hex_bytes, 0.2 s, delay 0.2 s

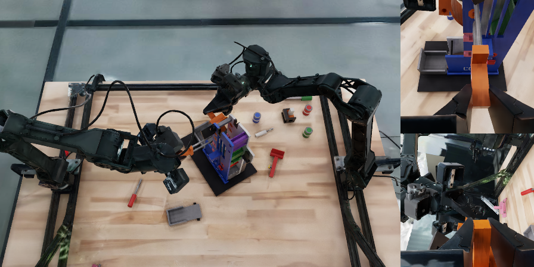R 12 805 454, -80 2 -60, -10 98 16, 13. L -61 814 320, 60 72 35, 52 -1 -85, 13. Camera 1041, -1 90 43, 100 1 0

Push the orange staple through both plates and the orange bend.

7EE8067EB7EF853801FFF800800800800800800FFF
